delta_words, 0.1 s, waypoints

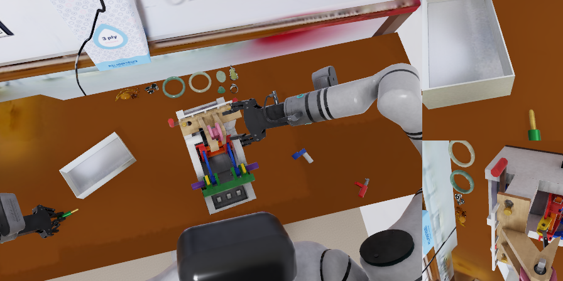R 50 685 215, -76 65 2, 31 39 -87, 52. L -432 960 24, 46 86 22, 45 -1 -89, 11. Camera 975, 0 97 25, 100 0 0

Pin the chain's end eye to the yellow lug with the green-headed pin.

R left 4 away 2 tipnear 6 cw 4 tipleft 3 close 1 L up 10 tipaway 0 close 11
